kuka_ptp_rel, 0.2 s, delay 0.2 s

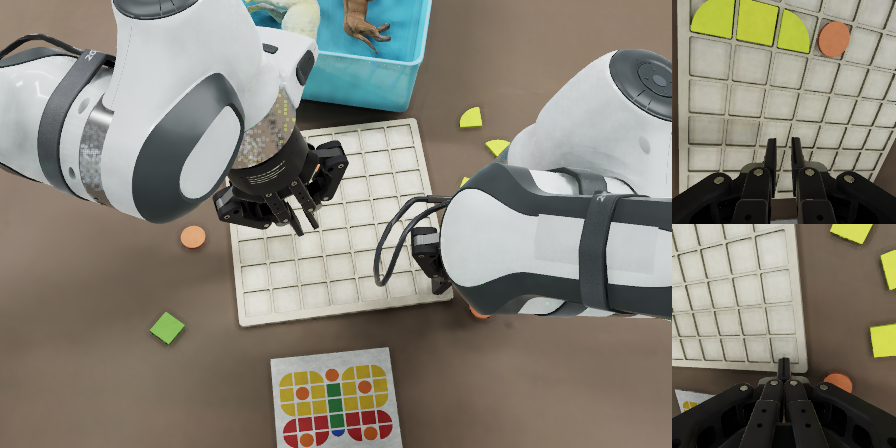R joints 7 1 30 -145 34 152 5, 369 -75 28, -2 33 -94, 8 -94 -33, 0. L joints -11 4 -30 -136 -17 148 -47, 417 64 46, 0 -25 -97, 40 -89 23, 14. Camera -2 1 860, 46 3 -89, 7 -100 0

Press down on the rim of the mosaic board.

R: PTP_REL {A1 0.47, A2 3.42, A3 -1.86, A4 4.76, A5 -9.49, A6 -2.33, A7 15.56}
L: PTP_REL {A1 -2.62, A2 -0.87, A3 1.38, A4 -2.17, A5 -4.59, A6 1.35, A7 5.39}
L: GRIP(0.5)
